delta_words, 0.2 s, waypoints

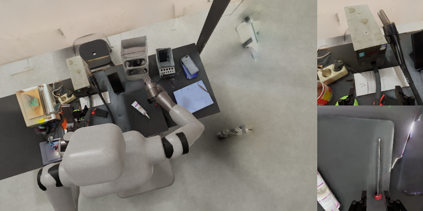R -33 1384 325, -1 100 -1, 94 1 34, 28. L -486 1227 249, -9 58 81, 99 1 10, 70. Camera 1449, 0 98 21, 100 0 0

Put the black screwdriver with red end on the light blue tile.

R right 7 down 7 away 2 tipright 1 close 2
